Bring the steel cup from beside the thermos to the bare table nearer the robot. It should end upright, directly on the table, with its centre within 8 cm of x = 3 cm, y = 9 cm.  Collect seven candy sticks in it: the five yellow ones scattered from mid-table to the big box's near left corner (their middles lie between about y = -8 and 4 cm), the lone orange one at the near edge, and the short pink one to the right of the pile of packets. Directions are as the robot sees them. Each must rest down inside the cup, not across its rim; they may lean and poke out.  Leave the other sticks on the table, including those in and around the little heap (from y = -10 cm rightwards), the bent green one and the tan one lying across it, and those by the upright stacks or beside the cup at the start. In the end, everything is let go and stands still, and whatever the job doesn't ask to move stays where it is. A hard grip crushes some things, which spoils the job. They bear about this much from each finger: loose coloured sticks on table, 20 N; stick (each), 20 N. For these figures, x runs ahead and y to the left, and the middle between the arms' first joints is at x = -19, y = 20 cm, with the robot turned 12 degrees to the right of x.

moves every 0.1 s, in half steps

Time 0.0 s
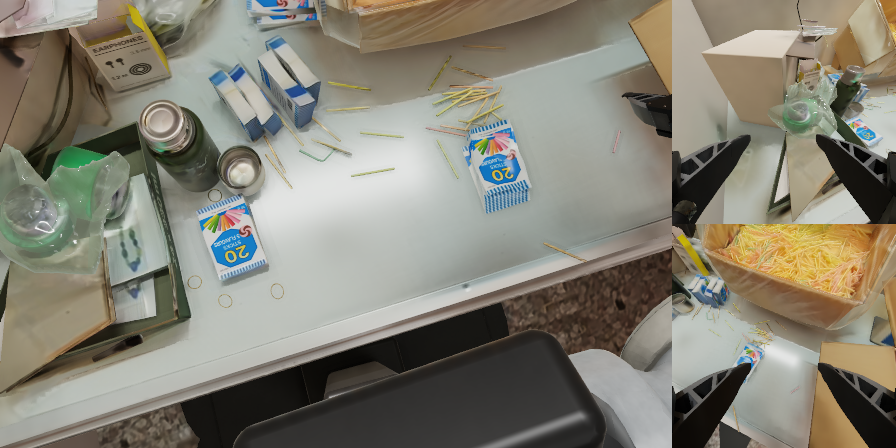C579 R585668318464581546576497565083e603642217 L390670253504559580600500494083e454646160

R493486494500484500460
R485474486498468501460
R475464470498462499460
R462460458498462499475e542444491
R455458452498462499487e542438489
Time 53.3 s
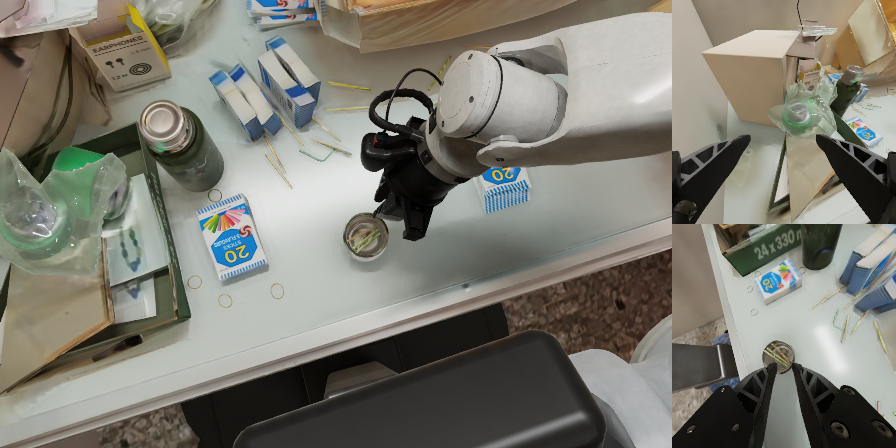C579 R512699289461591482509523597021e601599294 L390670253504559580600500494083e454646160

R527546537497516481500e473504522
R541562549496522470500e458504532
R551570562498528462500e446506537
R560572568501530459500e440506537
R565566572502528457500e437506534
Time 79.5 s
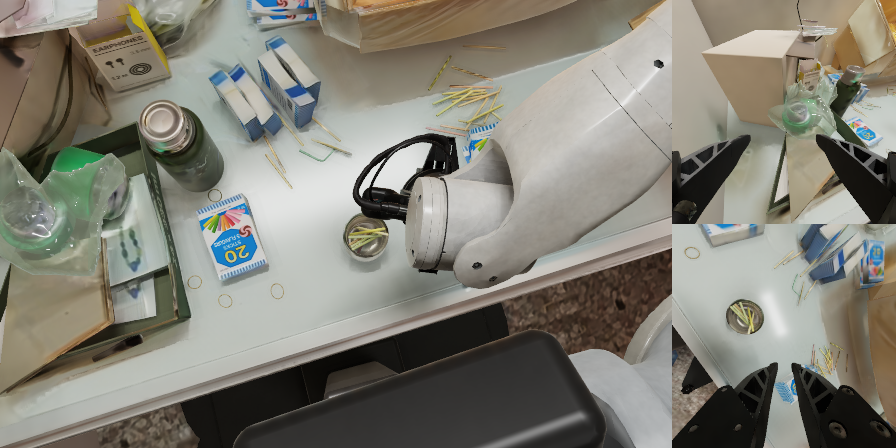C579 R526692291497595531512469594020e579586306 L390670253504559580600500494083e454646160

R507494506
R502500501
R502500499
hold
hold
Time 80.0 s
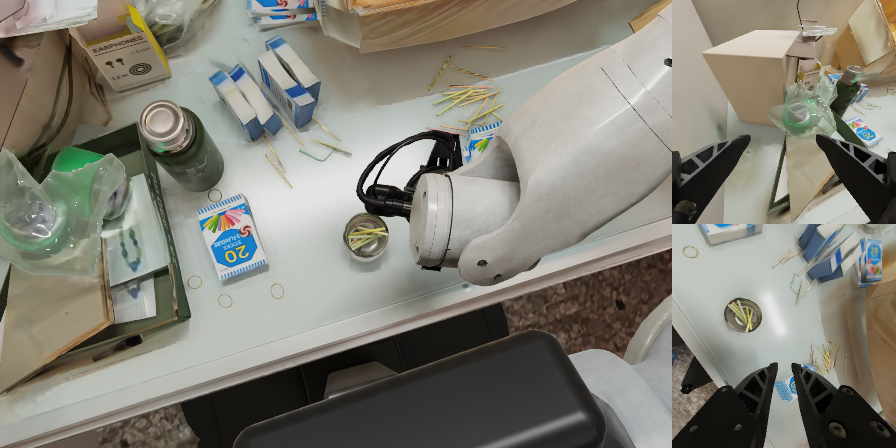C579 R526691292497595531512469594020e581585306 L390670253504559580600500494083e454646160

hold
hold
hold
hold
hold
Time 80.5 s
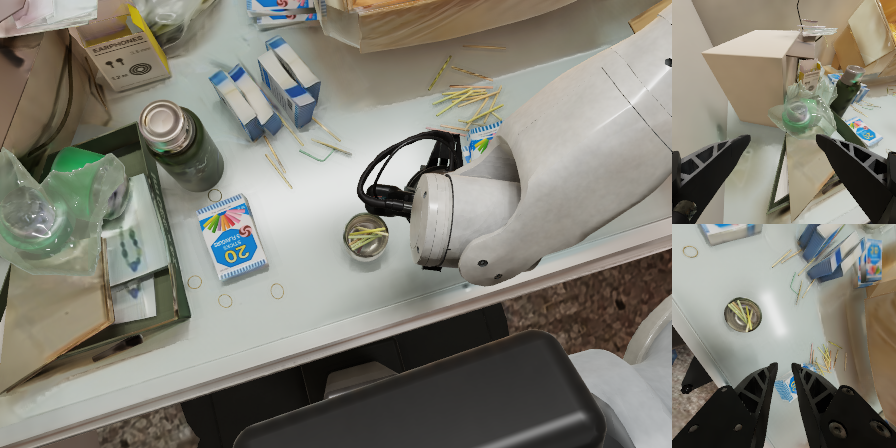C579 R526691292497595531512469594020e581585306 L390670253504559580600500494083e454646160

hold
hold
hold
hold
hold
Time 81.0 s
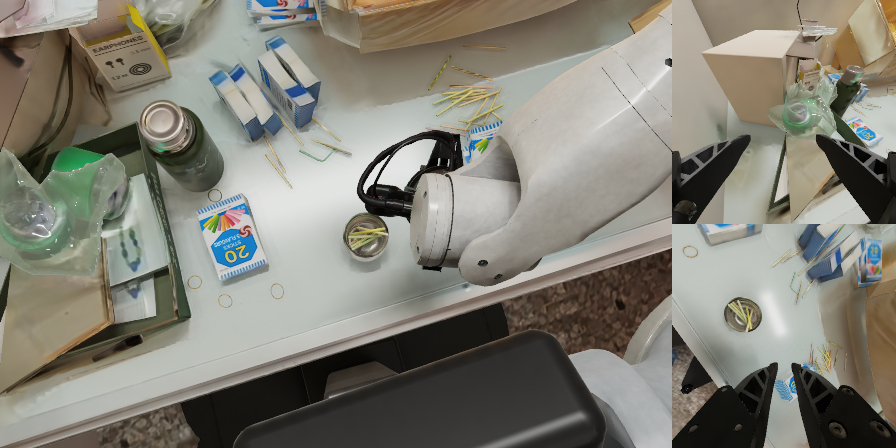C579 R526691292497595531512469594020e581585306 L390670253504559580600500494083e454646160

done
